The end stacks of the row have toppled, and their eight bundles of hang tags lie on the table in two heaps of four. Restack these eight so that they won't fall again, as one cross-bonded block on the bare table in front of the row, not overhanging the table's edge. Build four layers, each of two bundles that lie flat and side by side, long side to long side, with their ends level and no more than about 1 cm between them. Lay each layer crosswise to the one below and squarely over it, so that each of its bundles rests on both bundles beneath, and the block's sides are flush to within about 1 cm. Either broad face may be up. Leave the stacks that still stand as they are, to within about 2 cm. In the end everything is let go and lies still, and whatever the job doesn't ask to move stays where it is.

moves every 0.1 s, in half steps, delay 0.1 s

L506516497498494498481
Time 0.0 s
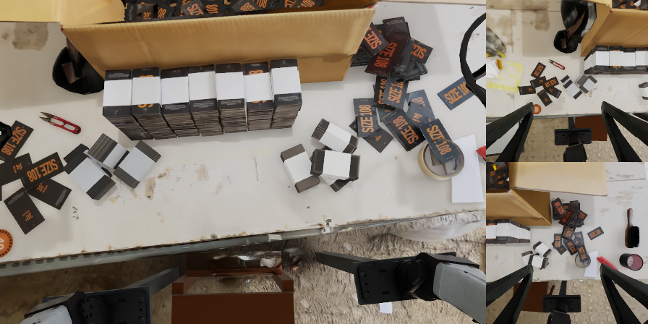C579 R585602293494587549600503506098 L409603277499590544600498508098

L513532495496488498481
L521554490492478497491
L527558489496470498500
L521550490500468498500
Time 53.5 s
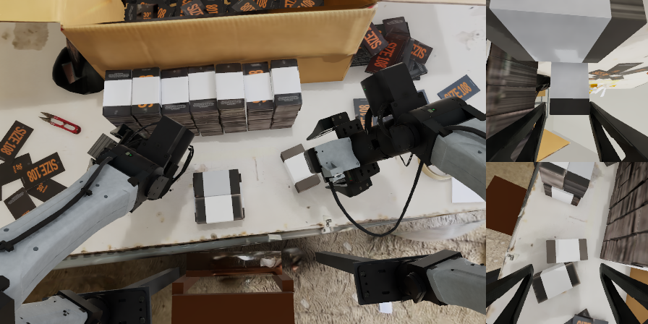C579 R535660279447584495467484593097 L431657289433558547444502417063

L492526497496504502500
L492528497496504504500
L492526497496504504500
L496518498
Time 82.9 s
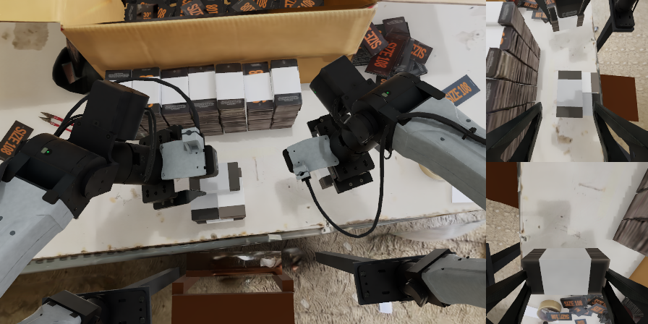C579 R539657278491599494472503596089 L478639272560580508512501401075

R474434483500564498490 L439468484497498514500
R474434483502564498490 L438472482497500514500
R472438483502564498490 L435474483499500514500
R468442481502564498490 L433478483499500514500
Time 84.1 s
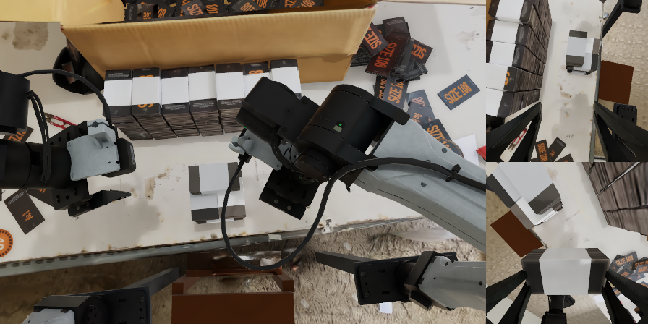C579 R517639268494600503551501586089 L449629271549586512523501403075

R445490488506566503490 L436496481499506512500
R443492488506566503490 L436498479499506512500
R443492490506566505490 L436502479497504512500
R443494490508566505490 L436502479497504512500
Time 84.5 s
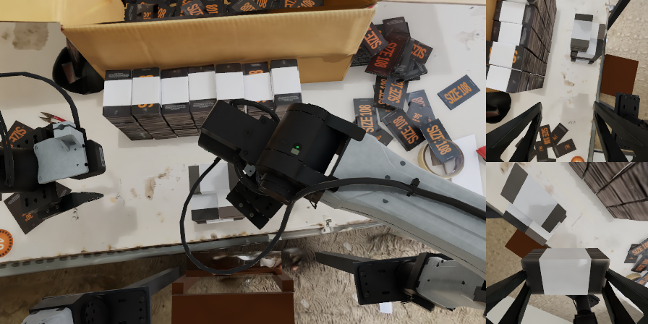C579 R508638264496600505572500569089 L438628270545588515525504403075

R443494490508566505490 L440502482497506512500
R443494490508566505490 L440502482495506512500
R443496490508566505490 L445504482493506509500
R445498490510566505490 L449506483493506509500
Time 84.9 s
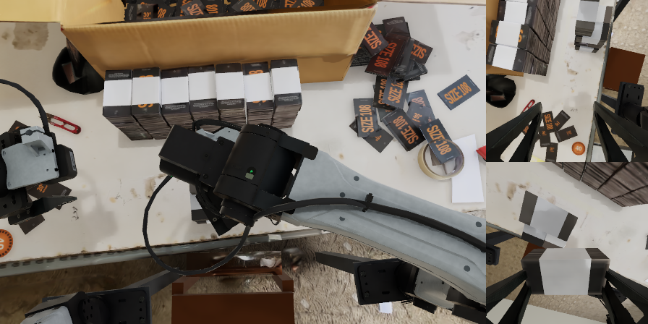C579 R498638260497600508589500546089 L428628269540590518527507404075

R450502493510562505490 L459508484491506507500
R456506496510556505490 L467506485491506505500
R466508501508550503490 L475506485492506503500
R477504508508536503490 L485506486492506503500
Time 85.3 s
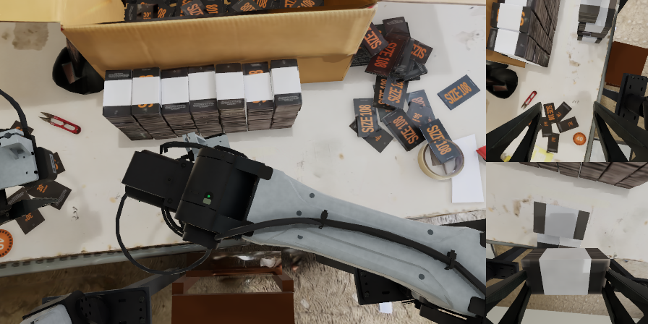C579 R490640257498599510598500522089 L421628269537591518528508404075

R485506509508524503490 L491504487492506501500
R491508511508516503490 L493504489492506501500
R489510509508512503490 L491504489492504501500
R487516509508510503490 L491506489492504501500
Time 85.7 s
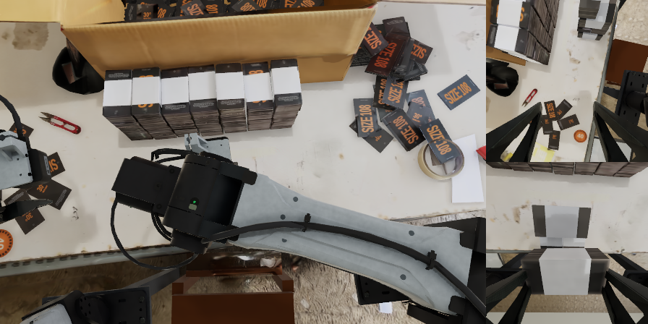C579 R488641256499599511599500511089 L419628268537591519527509404075

R485522509508508503490 L491506489492504501500
R485524509508508501490 L491506489490504501500
R487522511508506501490 L493506489490502501500
R489516511508506503490 L497506490490504499500
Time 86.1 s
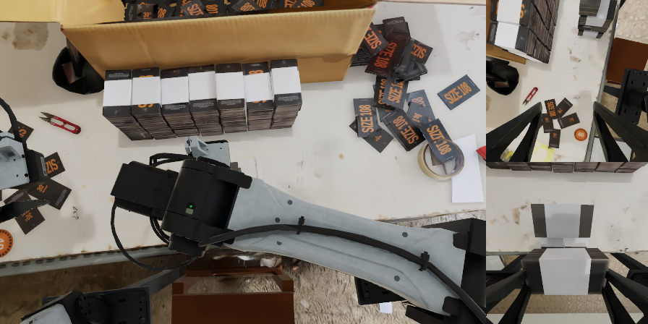C579 R487643255499599511600500509089 L418628268536591519527509404075

R491510511508504503490 L499504490492504499500
R493506513508504503490 L499504490492504499500
R493502513508504503490 L499504490492502499500
R493502511506504503490 L499504490492502499500
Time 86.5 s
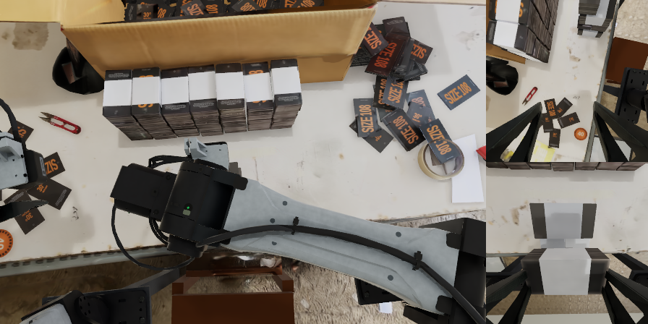C579 R487644255499599511600500508089 L417628268536592518527508404075

R493502511506504503490 L499504492494502499500
R495502510506502501490 L500502496
R497504508
R497504506
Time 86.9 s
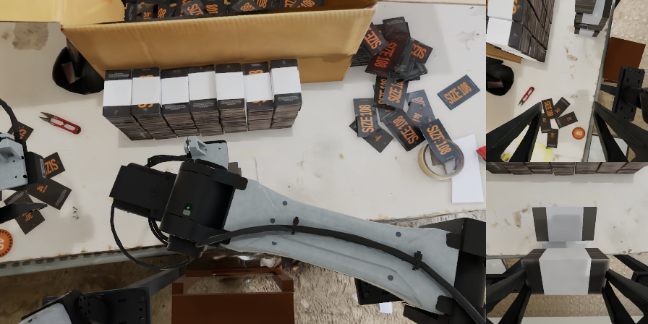C579 R486644256499599513600501507089 L417629267537592515526505403075

hold
hold
hold
hold
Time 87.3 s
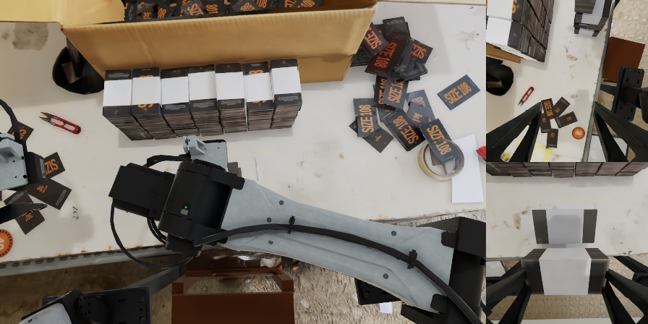C579 R486645257499599514600500506089 L417629267537592514526505403075

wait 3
R500508500
R498518500
R498528500
R500534500
R498532500
R496528500
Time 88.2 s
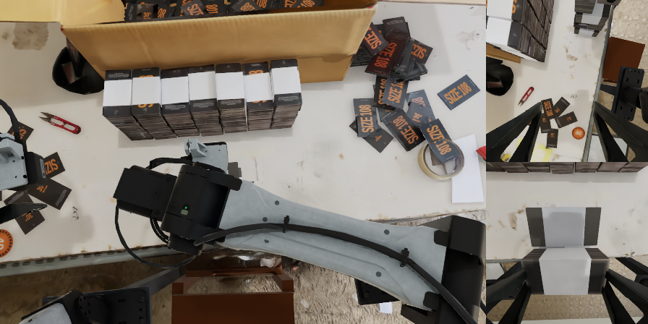C579 R486649257500599514600499506089 L417629267537592514526505403075

R496522502
R496520502
R496520500
R498520500
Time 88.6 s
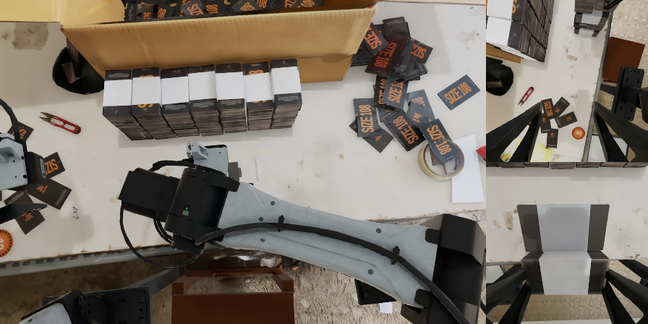C579 R486652257500599514600499506089 L417629267537592514526505403075

R498518500
R500512500
R498506500
R500504500
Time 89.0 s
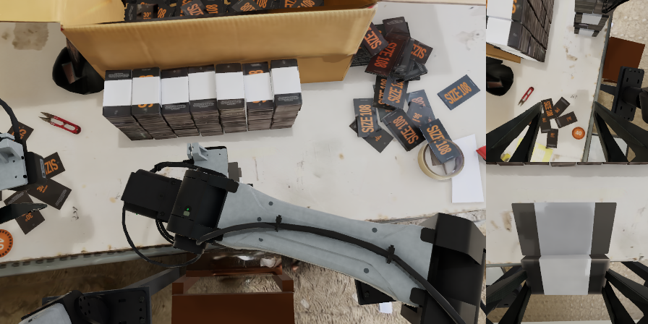C579 R486654257499599514600500506089 L417629267537592514526505403075

R502504498
R502504498
R502504498
hold
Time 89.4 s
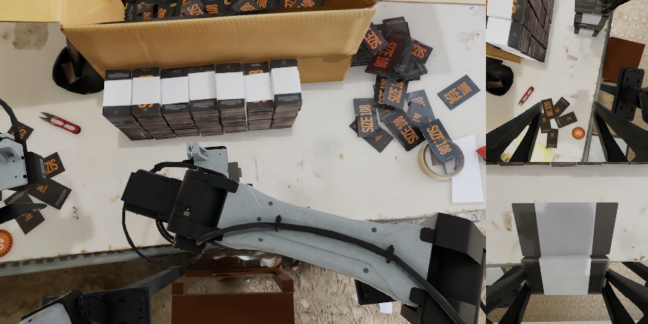C579 R486655257499599514600500506089 L417629267537592514526505403075

hold
hold
R500500500500500500514
R500500500500500500510
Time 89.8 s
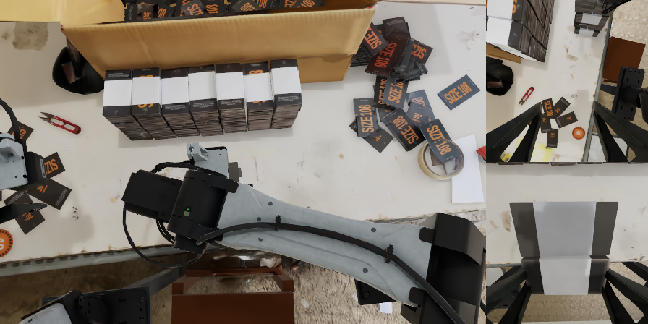C579 R486655257499599514600500506089 L417629267537592514526505403075

R500500500500500502508
hold
hold
R500496500
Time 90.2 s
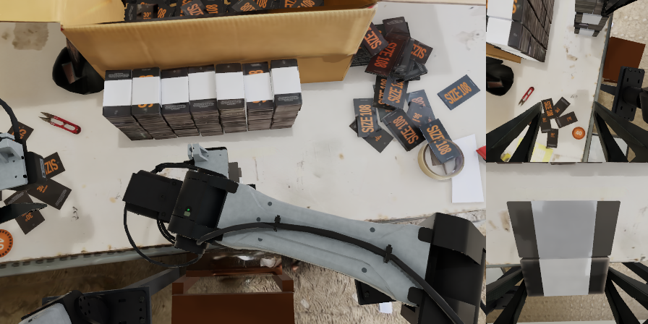C579 R486655257499599514600500506097 L417629267537592514526505403075

R500486500
R500476500
R500466500
R500456500
R502432500
R506416499
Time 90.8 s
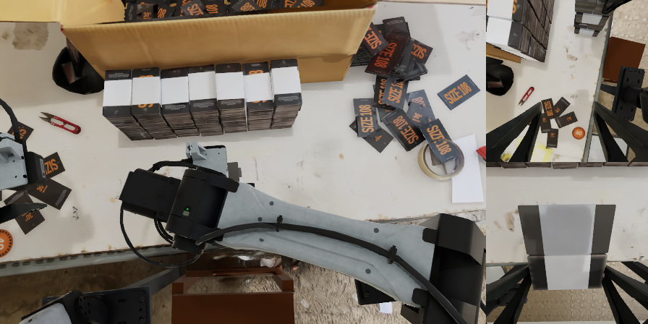C579 R485652257498599515600501506097 L417629267537592514526505403075

R538400506
R571396513500500496500
R601422518501498494500
R608434527
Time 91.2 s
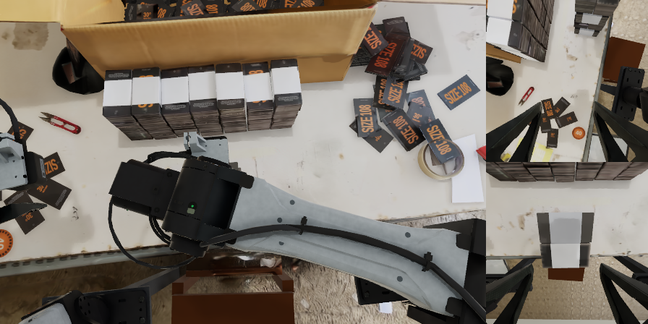C579 R488640258497599515600502507097 L417629267537592514526505403075

R608456527
R575476518502496496500
R565488515502494496500
R559492516502494498500
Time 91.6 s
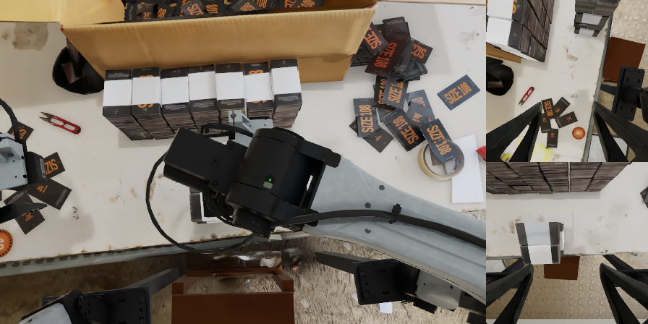C579 R502633262497599516600502505097 L417629267537592514526505403075

R562490518
R552482523504498504500
R536482518506496505500
R529488513504496504500
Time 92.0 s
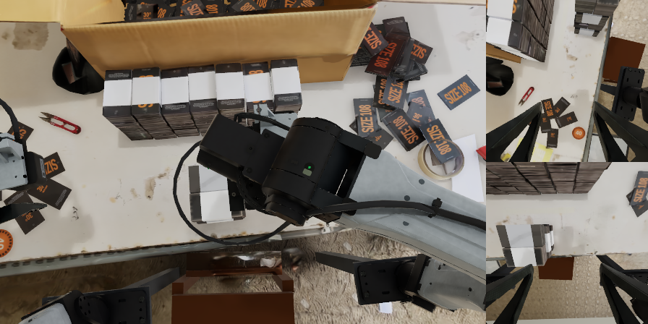C579 R511633264499599516600500506097 L417629267537592514526505403075

R525492511504496504500
R523492510
R521490510
R517488510
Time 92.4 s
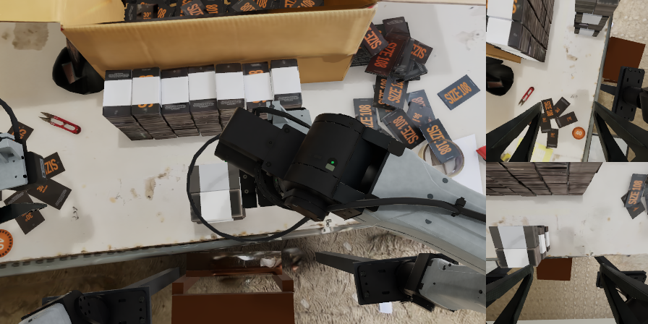C579 R515634265499599516600500507097 L417629267537592514526505403075

R519490510
R519490510
R513490507
R508490505
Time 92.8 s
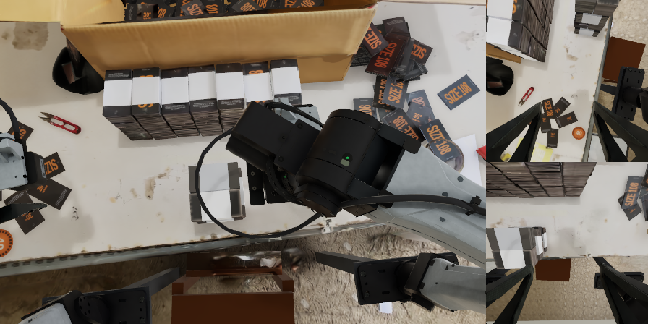C579 R518633266499599517600500507097 L417629267537592514526505403075

R504490502
R504490502
R504490502
R504490502
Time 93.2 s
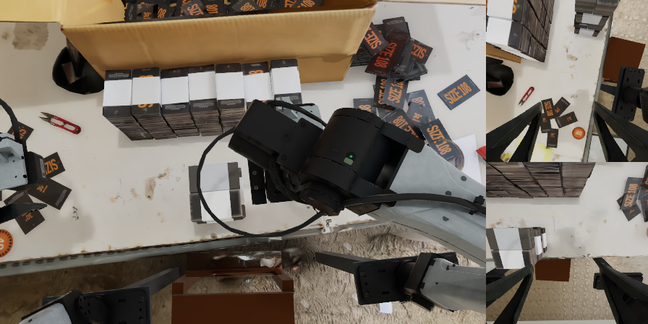C579 R518633267499599517600500507097 L417629267537592514526505403075

R502492500
R500496500
hold
hold
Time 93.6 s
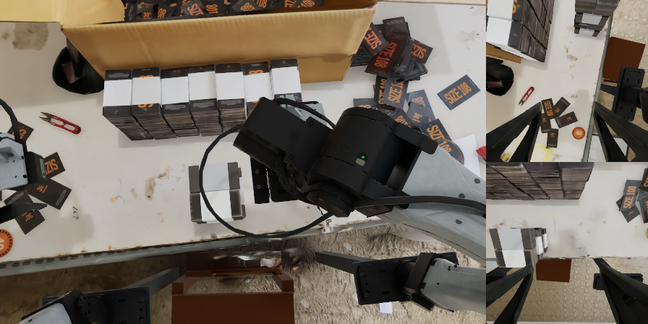C579 R519632267497598518600502508097 L417629267537592514526505403075

hold
hold
hold
hold
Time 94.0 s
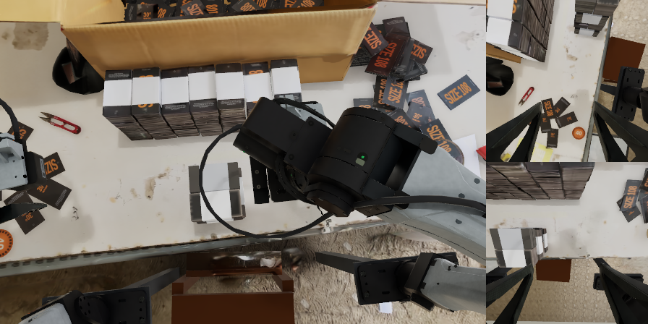C579 R519632267497598518600502508097 L417629267537592514526505403075

hold
hold
hold
hold
